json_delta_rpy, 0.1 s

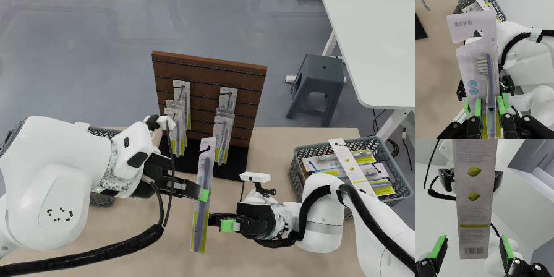R 391 -25 315, -21 80 56, 43 59 -68, 70. L 429 -2 373, 6 -76 -65, -43 -61 67, 21. Camera 146 5 956, 59 -4 -81, -2 -100 3

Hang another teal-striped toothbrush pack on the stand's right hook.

{"right": {"position": {"x": 3.2, "y": 1.5, "z": 8.0}, "rotation": {"roll": -4.3, "pitch": -1.0, "yaw": 1.3}}, "left": {"grip": 0.00}}
